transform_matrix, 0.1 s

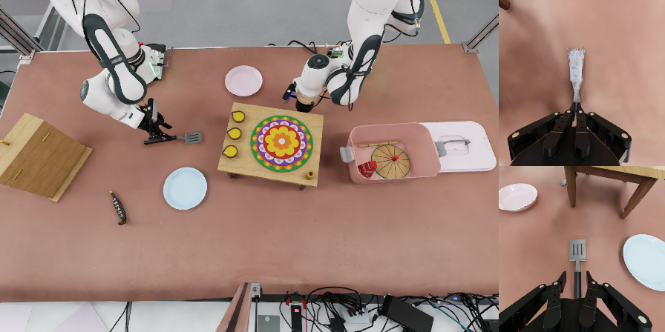R 358 -338 80, -4 49 -87, 100 9 1, 46. L 279 240 16, 9 -5 -99, -87 48 -10, 6. Camera 869 35 1046, -34 -2 -94, 0 100 -2
right matrix: -0.089 0.995 -0.036 0.358 0.865 0.095 0.492 -0.338 0.493 0.012 -0.870 0.080; gripper: 0.046
left matrix: -0.487 -0.869 0.092 0.279 -0.874 0.484 -0.048 0.240 -0.002 -0.103 -0.995 0.016; gripper: 0.006

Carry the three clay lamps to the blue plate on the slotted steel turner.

right matrix: -0.091 0.994 -0.053 0.360 0.878 0.105 0.467 -0.338 0.470 -0.004 -0.883 0.046; gripper: 0.045
left matrix: -0.486 -0.869 0.093 0.279 -0.874 0.484 -0.048 0.239 -0.003 -0.104 -0.995 0.016; gripper: 0.000
